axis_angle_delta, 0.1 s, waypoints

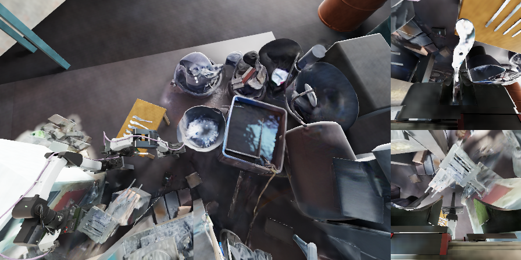R 276 -273 589, 48 -1 -88, -1 -100 0, 87. L -22 7 349, 5 13 -99, -95 32 -1, 11. Camera 221 358 1477, -26 7 -96, 24 97 1

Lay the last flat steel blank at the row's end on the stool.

right position: 0.0 0.0 0.0; rotation: 0.70 -0.24 -0.67 0.1; gripper: 8.7
left position: -3.6 -3.3 -1.9; rotation: -0.94 0.32 -0.07 3.1; gripper: 0.0
